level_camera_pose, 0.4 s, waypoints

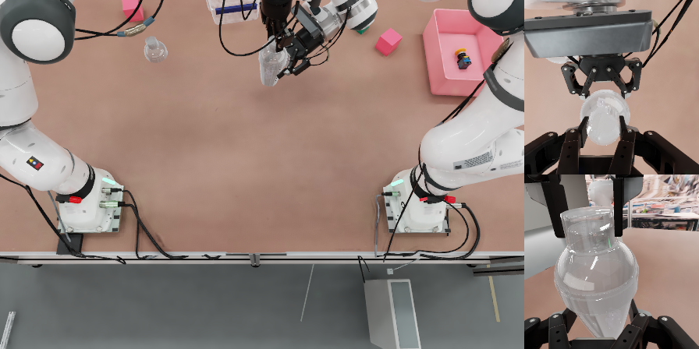R 44 842 649, -78 37 -50, -52 5 85, 70. L 47 735 652, 2 100 -3, 48 -3 -88, 43. Camera 1035, 1 94 33, 100 -1 0
R511711412422537450448505585070 L512684413502600497548497412043

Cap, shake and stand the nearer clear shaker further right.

R507709414419534452448500586033 L509685415500600500550500414003
